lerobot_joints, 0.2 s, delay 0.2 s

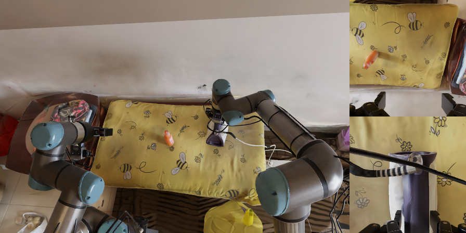R joints 112 -56 81 -115 -90 33, 591 -18 579, 0 0 -100, 19 98 0, 48. L joints 72 -127 113 -103 -82 -15, 368 461 902, 46 0 -89, 1 100 1, 87. Camera 19 20 1687, 46 16 -87, 9 -99 -13
{"right_j1.pos": 112.1, "right_j2.pos": -56.1, "right_j3.pos": 81.5, "right_j4.pos": -115.4, "right_j5.pos": -90.1, "right_j6.pos": 33.4, "right_grip.pos": 55, "left_j1.pos": 72.4, "left_j2.pos": -126.6, "left_j3.pos": 112.9, "left_j4.pos": -102.6, "left_j5.pos": -82.2, "left_j6.pos": -14.6, "left_grip.pos": 99}

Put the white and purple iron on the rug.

{"right_j1.pos": 112.1, "right_j2.pos": -56.1, "right_j3.pos": 81.6, "right_j4.pos": -115.5, "right_j5.pos": -90.1, "right_j6.pos": 33.4, "right_grip.pos": 3, "left_j1.pos": 72.4, "left_j2.pos": -126.6, "left_j3.pos": 112.9, "left_j4.pos": -102.6, "left_j5.pos": -82.2, "left_j6.pos": -14.6, "left_grip.pos": 100}
